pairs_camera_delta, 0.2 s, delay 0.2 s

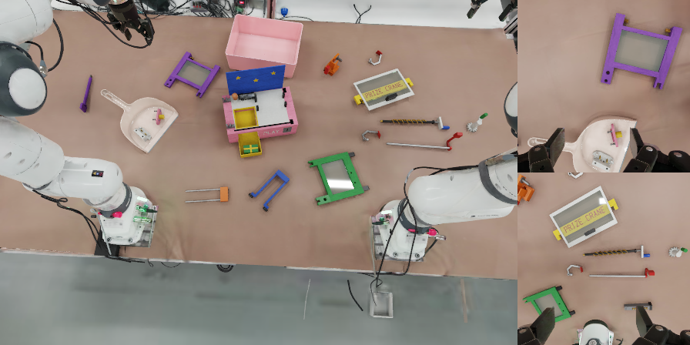R 644 -437 785, -4 49 87, 100 8 0, 84. L -428 -474 991, -4 32 95, 97 24 -5, 69. Camera 1090, 1 -32 -95

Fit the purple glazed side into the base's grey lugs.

L: position x=+4 y=+8 z=+56 rotation rx=+1.5 ry=+2.7 rz=+4.0 grip=-7
